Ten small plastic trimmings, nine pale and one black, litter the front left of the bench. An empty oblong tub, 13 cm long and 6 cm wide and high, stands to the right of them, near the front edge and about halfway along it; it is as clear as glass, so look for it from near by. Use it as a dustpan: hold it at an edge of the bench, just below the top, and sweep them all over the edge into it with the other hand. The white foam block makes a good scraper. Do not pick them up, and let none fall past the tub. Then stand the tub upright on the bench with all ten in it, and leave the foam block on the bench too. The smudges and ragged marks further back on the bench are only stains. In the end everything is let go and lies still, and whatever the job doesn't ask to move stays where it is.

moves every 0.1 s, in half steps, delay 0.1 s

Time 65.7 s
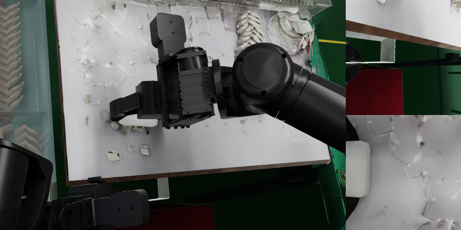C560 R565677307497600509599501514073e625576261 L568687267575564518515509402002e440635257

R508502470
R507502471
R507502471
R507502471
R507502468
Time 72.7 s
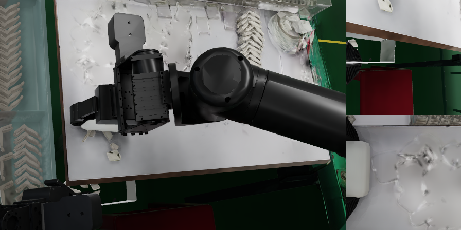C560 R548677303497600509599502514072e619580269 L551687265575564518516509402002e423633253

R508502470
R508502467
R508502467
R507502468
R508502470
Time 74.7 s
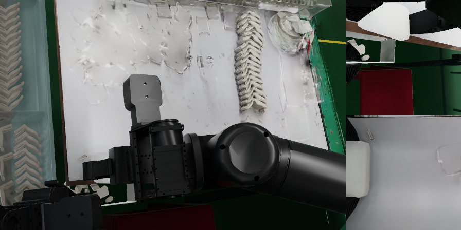C560 R555677280497600509599502514072e630584252 L551687265575564518515509402002e423634253

R501490499
R499488501
R497490503
R499490501
R499490501
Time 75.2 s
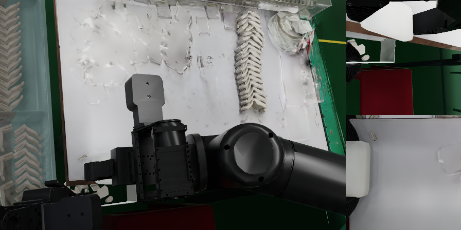C560 R555675280497600508599501514072e631584251 L551687265575564518515509402002e423634253

R499490501
R499492501
R499492501
R499490501
R499490501
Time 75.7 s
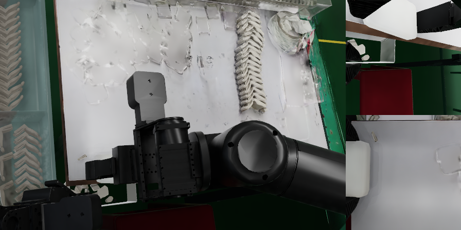C560 R555673280497600508599501514072e631584251 L551687265575564518515509402002e423634253

R499490501
R499490501
R499492501
R499494501
hold
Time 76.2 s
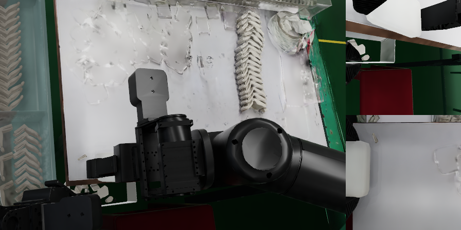C560 R555671280497600508599501514072e631583251 L551687265575564518515509402002e423634253

hold
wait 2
R492500509 L496500499
R484500518 L490500499
R481502524 L486502501
R481502524 L486502501
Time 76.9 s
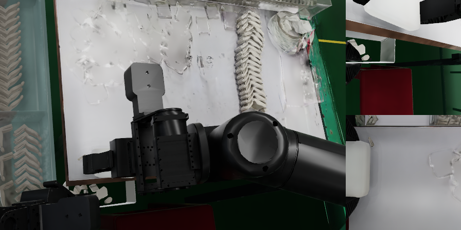C560 R553671283497600509599501514072e630582254 L550687265575564517515509402002e422633253

R483502519 L489502501
R483502519 L487502502
R483504519 L487502502
R480502522 L487500502
R480502522 L486500501
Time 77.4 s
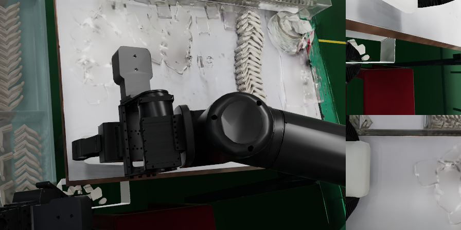C560 R548671288497600509599501514072e625580261 L548687264575564517515509402002e420633252

R484502521 L487500502
R485504519 L487502502
R481506521 L487500502
R480506522 L485502502
R480504522 L486502501
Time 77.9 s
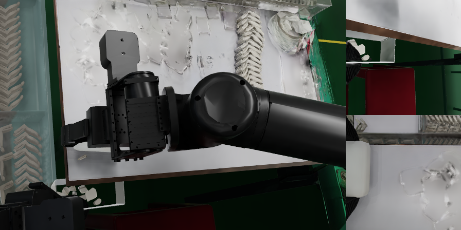C560 R544672293497600509599501514072e620579267 L545687264575564517515509402002e417632251

R485504516 L489502501
R492514509 L486500501
R495526503 L480500501
R497528500 L480502501
R501520487 L489502501
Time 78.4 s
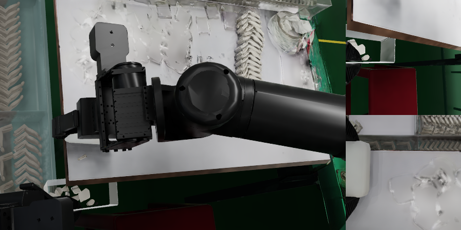C560 R541675296497600509599501514072e617579271 L542687263575564517515509402002e414631250

R504514477 L495500503
R505512470 L497500503
R503508481 L497500503
R503504479 L497500503
R504502474 L496500504
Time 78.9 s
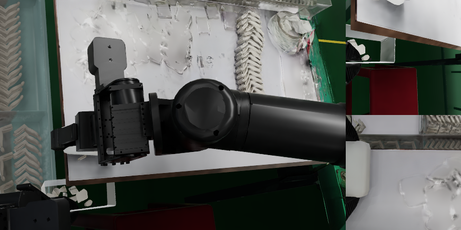C560 R542677292497600509599502514072e618581270 L541687263575564517515509402002e413631250

R505504467 L497500503
R504502477
R504502477
R506502476
R504504477
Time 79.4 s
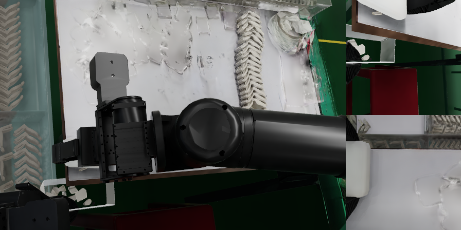C560 R543677286497600509599501514072e620582268 L541687263575564517515509402002e413630250

R503504479
R503502479
R504502477
R503504484
R504502487
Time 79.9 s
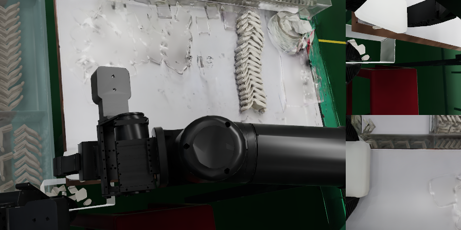C560 R543677281497600509599502514072e622583265 L541687263575564517515509402002e413630250

R503498484
R503498484
R502498489
R503494494
R501492499
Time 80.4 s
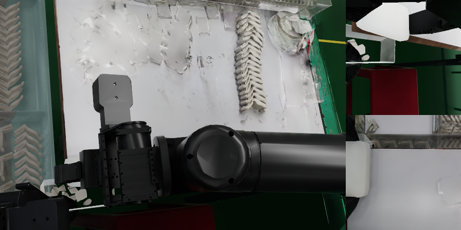C560 R544676278497600509599501514072e623583264 L541687263575564518515509402002e413630250

R499492501
R499492501
R499492501
R500492503
R500492503
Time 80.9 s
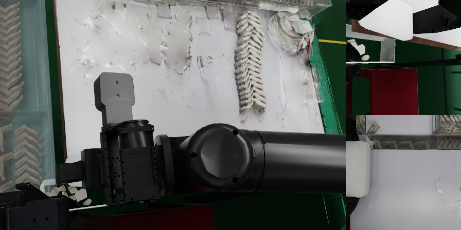C560 R544674278497600508599501514072e624583263 L541687263575564518515509402002e413630250

R499492501e497488503
R499492501e496488504
R500492500
R500492500
R500494500
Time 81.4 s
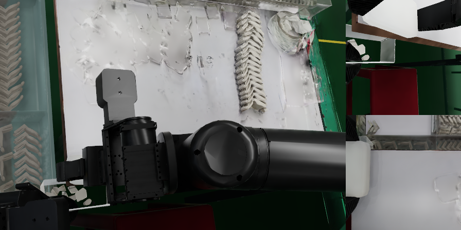C560 R544672279497600509599501514072e624581263 L541687263575564518515509402002e413630250

R499492501
R499494501
hold
hold
hold
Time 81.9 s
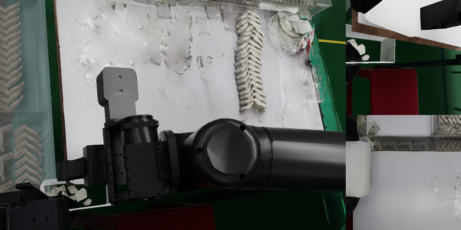C560 R544671279497600509599501514072e624580263 L541687263575564518515509402002e413630250

hold
R503500508e499500501
R507504531503500500490e499500501
R516510563504500501490e500500500
R529512588506498500490e500500500
R544512604506500500490e501500499
R558508609e503500497
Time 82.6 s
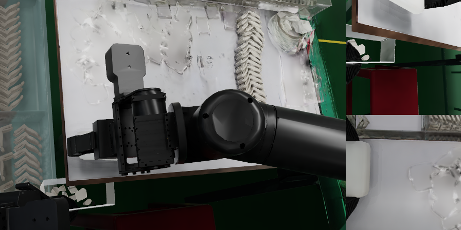C560 R548673292497599511599501517072e624580263 L541687263575564518515509402002e413630250

R574504609504502498490e504500496
R585500600501502499490e503500497
R589496583499504499490e503500497
R589494569497506497490e503500497
R578492548496506499490e501502499
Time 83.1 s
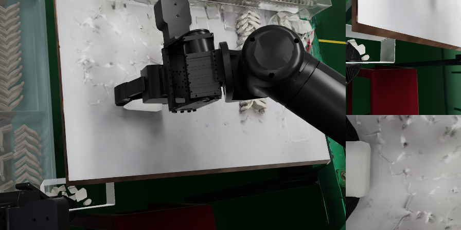C560 R568673316498599511599500516072e624580262 L541687263575564518515509402002e413630250

R560494532496504502490e503502497
R538496518e501500499
R516500506e500500500
R504500501
hold
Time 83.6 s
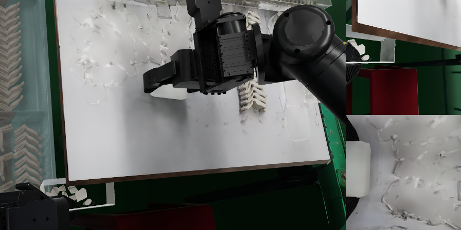C560 R578671322497600509599501514072e625580262 L541687263575564518515509402002e413630250

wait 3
L502500486
L504500471
L512476468
L520450475
L529422491
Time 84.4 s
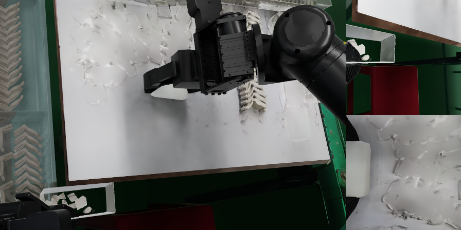C560 R578671322497600509599501514072e625580261 L542684259574565518516509402002e414631250

L528414501
L529406507
L526406507
L528412517
L528420525
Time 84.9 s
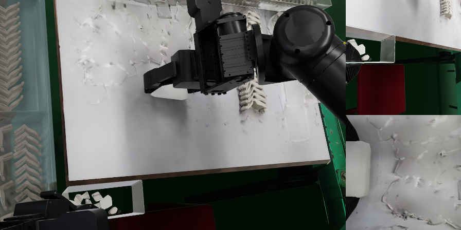C560 R578671322497600509599501514072e625580261 L548663258574565517515508402002e423628257

L521452548
L516482566
L511500572
L511500569
L510502563
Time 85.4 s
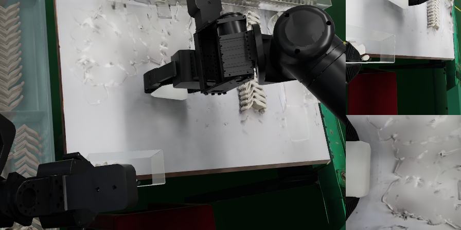C560 R578671322497600509599501514072e625580261 L552656272575564517515509402002e427622263

L509502553
L508502539
L504502522
L505502518
L505502518
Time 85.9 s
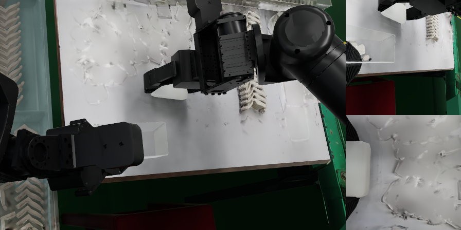C560 R578671322497600509599501514072e625580261 L553656282575564518515509402002e428619265

L505500521
L505500515
L504500514
L505502512
L506502514
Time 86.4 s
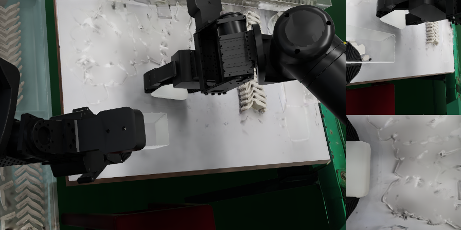C560 R578671322497600509599501514072e625580261 L554657287575564518516509402002e428618266

L503500511e502486507
L503500505e500486506
hold
hold
hold
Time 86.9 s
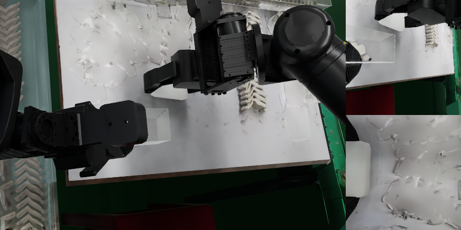C560 R578671322497600509599501514072e625580261 L555657289575564518515509402002e429616267

hold
R500506500 L500502500
R500510500 L500506500
R500512500 L500510500
R499510499 L500510500
R499510499 L499510499
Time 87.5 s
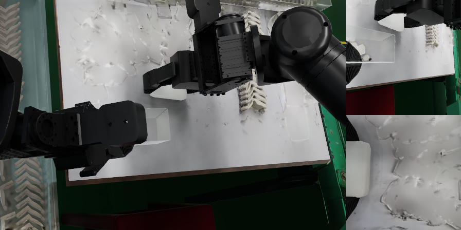C560 R578673322497600509599501514072e625580262 L555658289575564518515509402002e429616267

R499510499 L499508499
R500508497 L499508499
R500508497 L500508500
R499510499 L500508500
R499510499 L499508499
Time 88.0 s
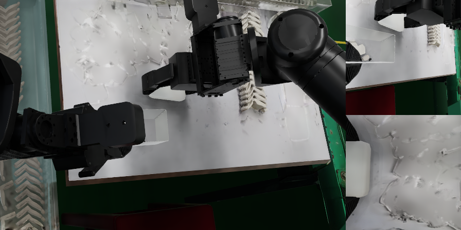C560 R578674322497600509599501514072e625580262 L555659289575564518515509402002e428617267

R499510499 L500508497
R499510499 L499510499
R499510499 L499510499
R499510499 L499510499e499494501
R500508497 L501508499e499494504
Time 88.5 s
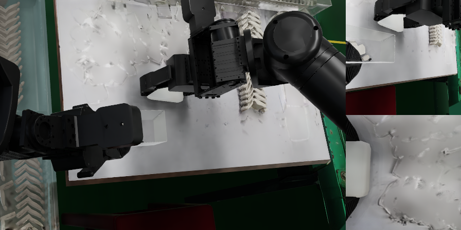C560 R578676322497600509599501514072e624581262 L555661289575564518515509402002e428617267

R500506497 L499504501
hold
hold
hold
R499502499499502499523 L500500500500502500529
R499500499499500499523 L500500500500502500529
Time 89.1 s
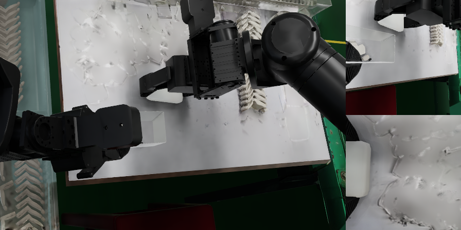C560 R578677322498600509599501514072e624581262 L555661289575564517515509402004e428616267

R500500500500500500520 L499502501501500501523
R501500501500500500511 L499502501501500501509
hold
hold
hold
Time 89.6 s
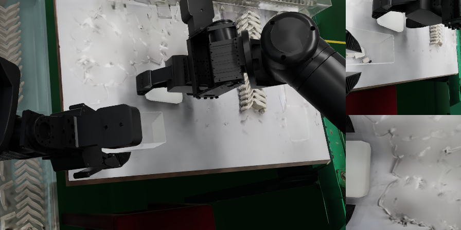C560 R578677322498600509599501514095e624581263 L555662289575564518515510402029e428616267

hold
R500490500 L493492496
R500480500 L484482494
R499472504 L479476500
R497472503 L479476500
R499472501 L480476498
